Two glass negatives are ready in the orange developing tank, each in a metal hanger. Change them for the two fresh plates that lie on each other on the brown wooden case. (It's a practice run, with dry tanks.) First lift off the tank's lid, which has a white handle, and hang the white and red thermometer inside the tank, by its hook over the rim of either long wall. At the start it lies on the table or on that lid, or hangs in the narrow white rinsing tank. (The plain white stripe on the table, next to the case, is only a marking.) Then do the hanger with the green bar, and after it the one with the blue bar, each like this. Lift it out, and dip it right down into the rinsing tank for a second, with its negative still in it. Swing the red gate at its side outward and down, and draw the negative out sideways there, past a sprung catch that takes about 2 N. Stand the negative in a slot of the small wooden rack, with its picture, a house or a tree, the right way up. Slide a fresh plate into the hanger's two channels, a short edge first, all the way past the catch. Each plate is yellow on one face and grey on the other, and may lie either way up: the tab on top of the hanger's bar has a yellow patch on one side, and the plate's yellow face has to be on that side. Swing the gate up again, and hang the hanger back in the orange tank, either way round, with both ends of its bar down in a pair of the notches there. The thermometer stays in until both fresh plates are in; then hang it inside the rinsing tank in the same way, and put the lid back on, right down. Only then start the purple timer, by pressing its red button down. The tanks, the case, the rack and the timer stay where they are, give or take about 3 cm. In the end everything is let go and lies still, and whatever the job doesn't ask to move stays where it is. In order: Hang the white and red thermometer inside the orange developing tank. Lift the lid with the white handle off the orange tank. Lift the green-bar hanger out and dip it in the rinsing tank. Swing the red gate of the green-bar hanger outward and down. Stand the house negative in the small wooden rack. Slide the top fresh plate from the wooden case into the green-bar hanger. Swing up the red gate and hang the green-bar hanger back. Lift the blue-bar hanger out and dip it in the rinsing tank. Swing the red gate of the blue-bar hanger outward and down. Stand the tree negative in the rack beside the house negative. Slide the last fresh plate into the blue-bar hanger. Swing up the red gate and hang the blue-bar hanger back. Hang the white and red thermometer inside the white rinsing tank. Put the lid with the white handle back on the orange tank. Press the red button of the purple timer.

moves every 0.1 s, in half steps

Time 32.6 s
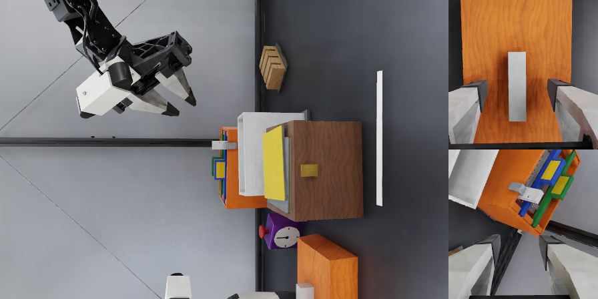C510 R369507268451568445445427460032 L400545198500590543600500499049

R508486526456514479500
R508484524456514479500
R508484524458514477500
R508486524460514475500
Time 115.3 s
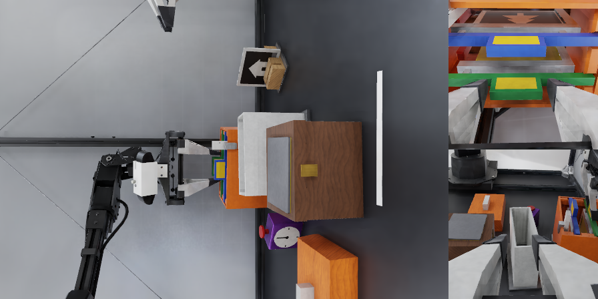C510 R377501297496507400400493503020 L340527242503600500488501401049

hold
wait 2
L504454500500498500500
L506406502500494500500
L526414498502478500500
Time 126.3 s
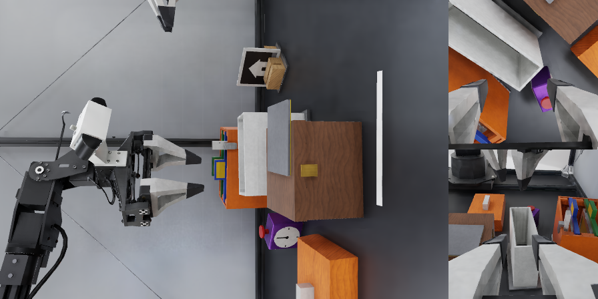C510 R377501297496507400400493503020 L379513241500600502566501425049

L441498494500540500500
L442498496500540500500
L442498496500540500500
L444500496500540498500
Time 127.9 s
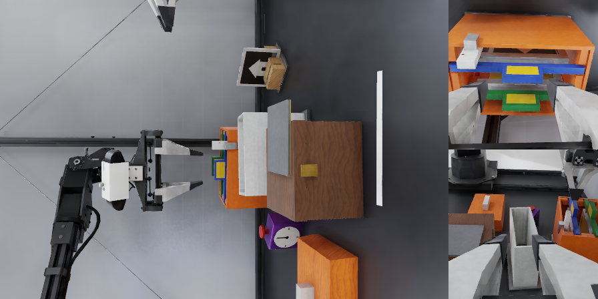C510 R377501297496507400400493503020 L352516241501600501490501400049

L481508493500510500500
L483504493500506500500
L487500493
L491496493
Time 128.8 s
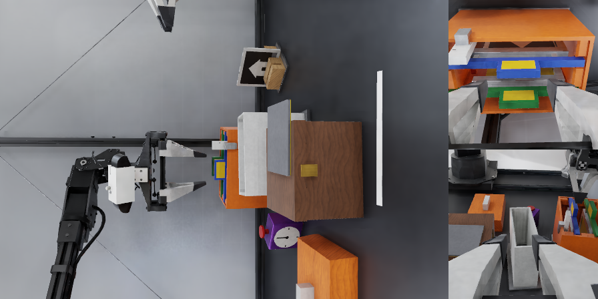C510 R377501297496507400400493503020 L349518241502600501486501401049

L500494498
L502494500
L500494500
hold
L500494502
L500496500
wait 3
L500510500
L502522500
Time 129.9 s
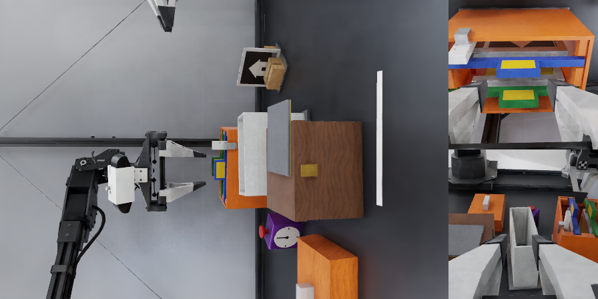C510 R377501297496507400400493503020 L349518241502600501486501401049

L502528500
L500528498
L500522498
L502520498
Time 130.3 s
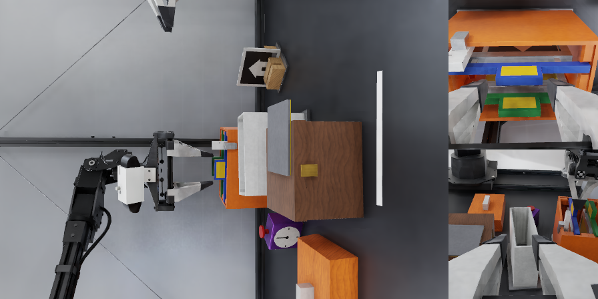C510 R377501297496507400400493503020 L349522241501600501486502401049

L500520496
L502520496500500500500
L502526496
L502524498
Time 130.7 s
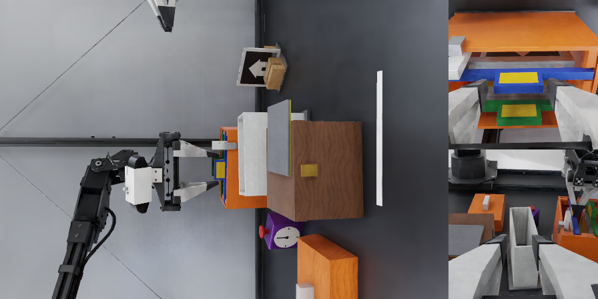C510 R377501297496507400400493503020 L349525241501600502486502401049

L502514498
L502510496
L502508496
L502508496
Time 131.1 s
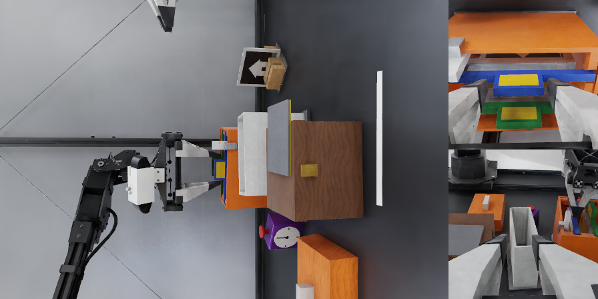C510 R377501297496507400400493503020 L349525241501600502486502401049

L502508496
L502504498
hold
hold
hold
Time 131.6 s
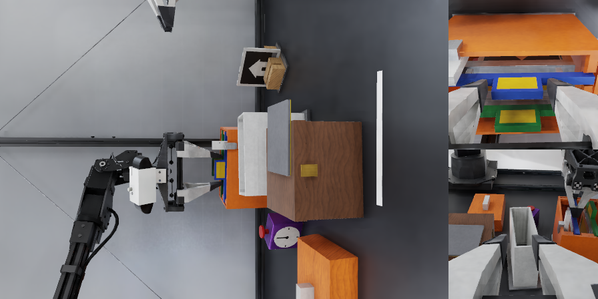C510 R377501297496507400400493503020 L349526240501600502486502401049

L500502498500500500460
L500502498500500500460
L500500500500500500461
L500500500500500500461
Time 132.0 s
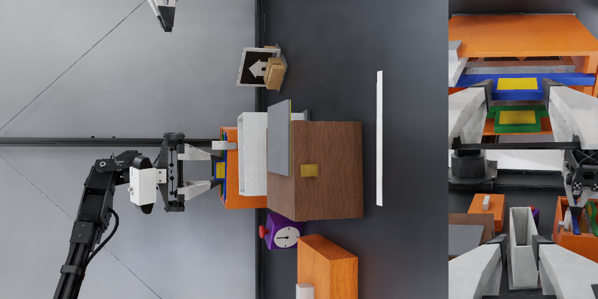C510 R377501297496507400400493503020 L349526240501600501486502401039

L500498500500500500461
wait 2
L498482502
L496464504
L494434504
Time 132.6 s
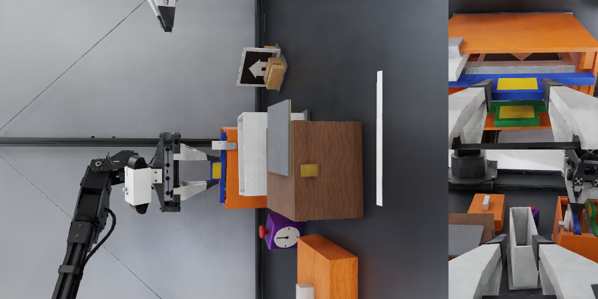C510 R377501297496507400400493503020 L349524240502600501486501401039

L494414506
L498402502502500506490
L502398502503500510490
L506392504503500514490
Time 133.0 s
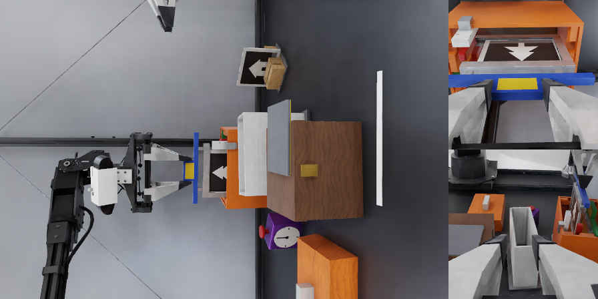C510 R377501297496507400400493503020 L348509240499600501486501401039

L512378503505500518490
L526372504506500526490
L536372503506500532490
L559402510506496526490
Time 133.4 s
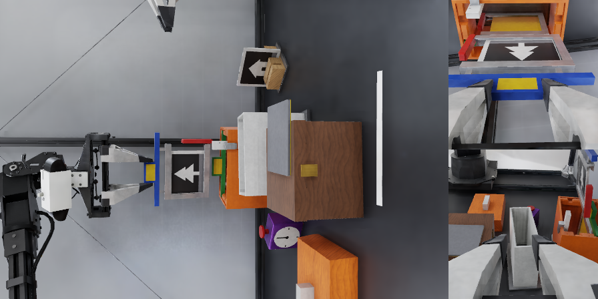C510 R377501297496507400400493503020 L351490240486599502487500401039

L577434519505492516490
L572462519505490508490
L574486521502488500490
L576498521502482494490
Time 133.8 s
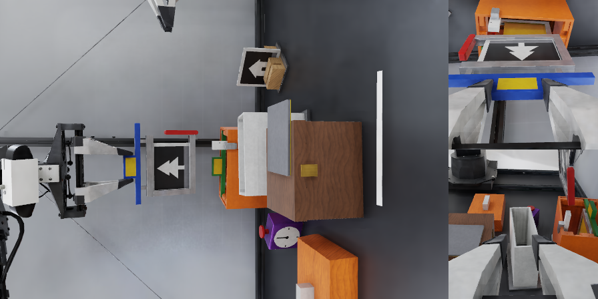C510 R377501297496507400400493503020 L363485243483598502495502400039

L568502519500484494490
L568512521499486488490
L564526522501486486490
L556534522501488484490
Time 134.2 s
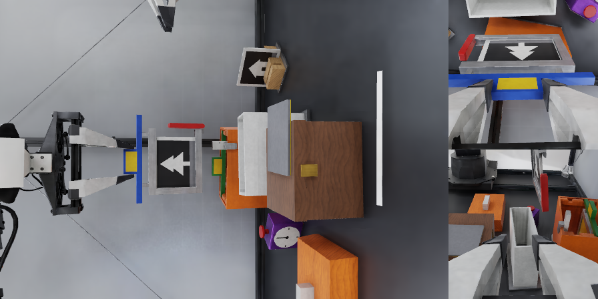C510 R377501297496507400400493503020 L372486246488599501505502400039

L533538518499494488490
L515538511499498490490
L504538506499500490490
L500534504499498492490
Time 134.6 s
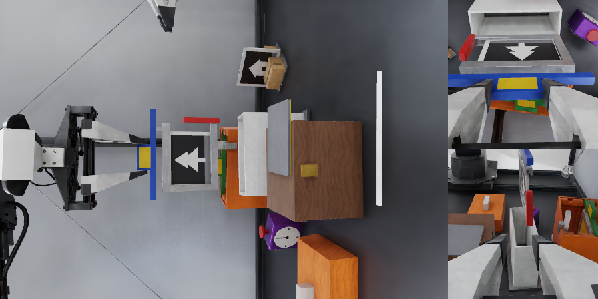C510 R377501297496507400400493503020 L376492248495600501507501400039

L494528500500498494490
L494524500
L498522502500500496490
L500520502500500494490
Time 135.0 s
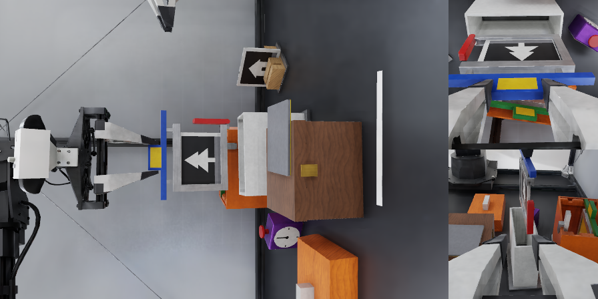C510 R377501297496507400400493503020 L376496247498600501508501400039

L498520502
L496514500
L498510502
L500506502
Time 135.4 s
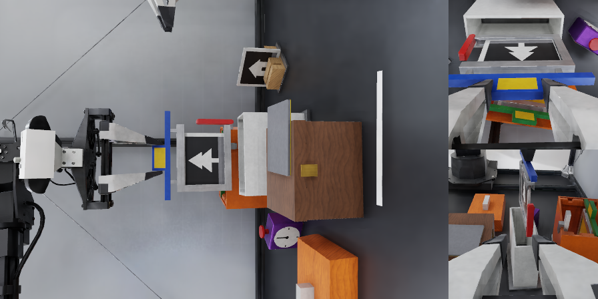C510 R377501297496507400400493503020 L375498247500600501508501400039

L500506504
L500506502
L502506502
L500506502
L500504502
L500504502
L500504502
L502504502
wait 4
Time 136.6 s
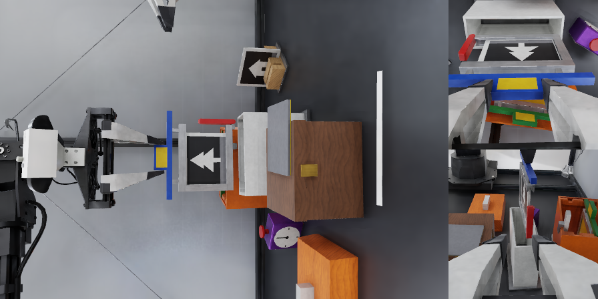C510 R377501297496507400400493503020 L375498247500600501508501400039

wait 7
L500508498
L500514498
L502520496
L504522496500500498490
L502518496
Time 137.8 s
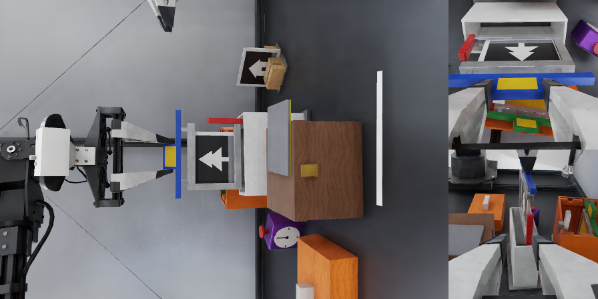C510 R377501297496507400400493503020 L375502248500600501508501400039

L502516494
L504512494
L504510494
L504530494
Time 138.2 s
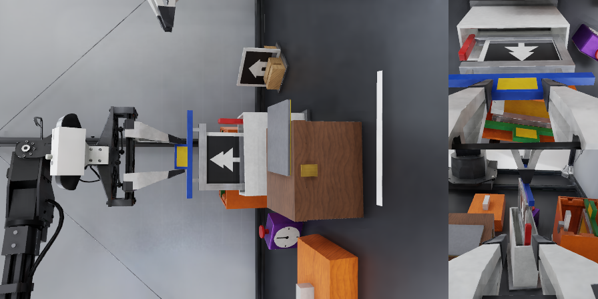C510 R377501297496507400400493503020 L375507248501600500508500400039

L502550494
L502556494
L504548494
L504538494
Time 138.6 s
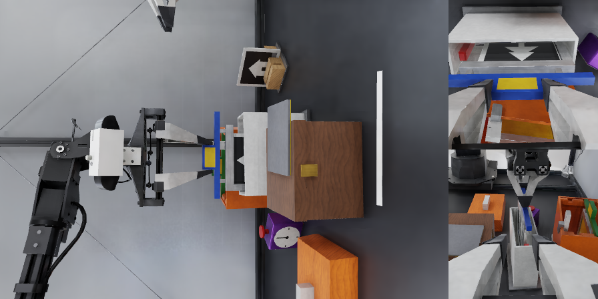C510 R377501297496507400400493503020 L376517247501600500508500400039

L502518496
L500512496
L502514496
L502516498
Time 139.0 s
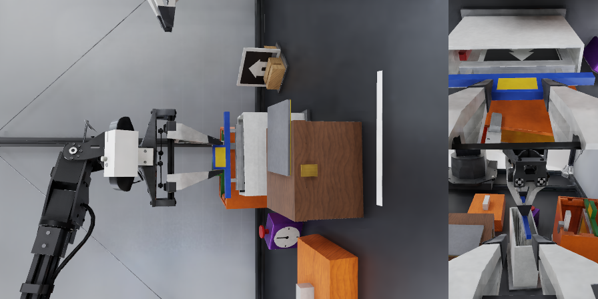C510 R377501297496507400400493503020 L376522247500600501508501400039

L502516496
L502516494
L502518496
L502518496
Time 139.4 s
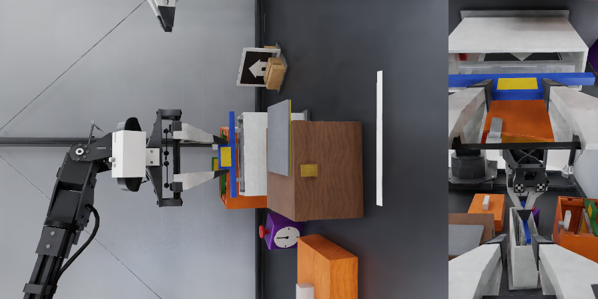C510 R377501297496507400400493503020 L375524248500600502508502400039

L502520496
L504518496
L504512494
L504510494
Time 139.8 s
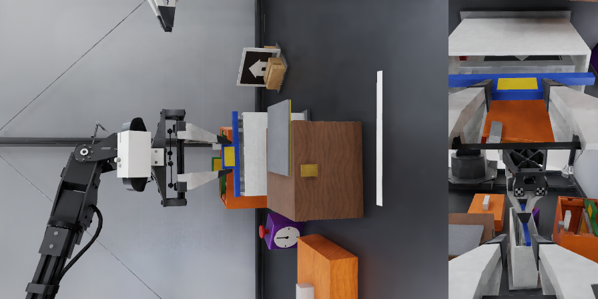C510 R377501297496507400400493503020 L375525248500600502508502400039

L502508494
L502506496
L502508494
L502506496
L500504496
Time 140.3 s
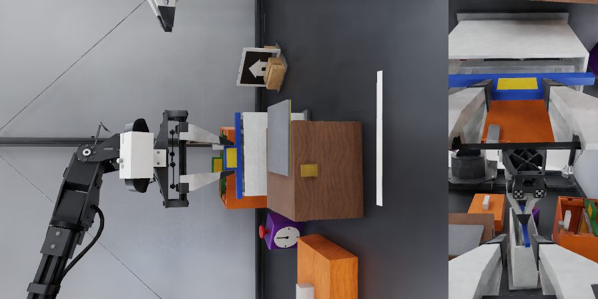C510 R377501297496507400400493503020 L376526247500600501508501400039

hold
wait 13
L498472502
L498442504
L496418506
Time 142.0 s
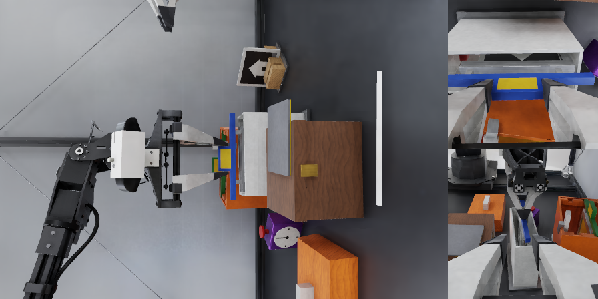C510 R377501297496507400400493503020 L376522247501600500508500400039

L499408508
R494498472504500500500 L498410506
R490496443506500500500 L498412504
R491496432508500499500 L500426504
